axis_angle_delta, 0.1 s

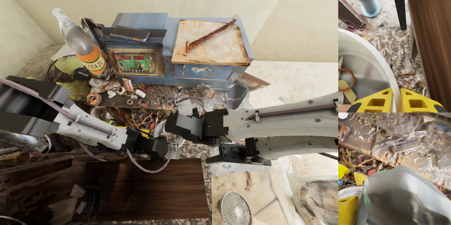R 138 -18 113, 67 29 -68, 40 -92 1, 71. L -4 25 2, 8 -57 -82, -99 7 -14, 6. Camera -81 -2 586, 43 7 -90, 8 -100 -4

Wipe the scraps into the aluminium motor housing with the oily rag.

right position: -4.0 -0.9 -0.3; rotation: -0.30 0.53 0.79 5.5; gripper: 5.8
left position: -4.1 1.5 2.1; rotation: -0.07 0.03 -1.00 16.0; gripper: 0.0
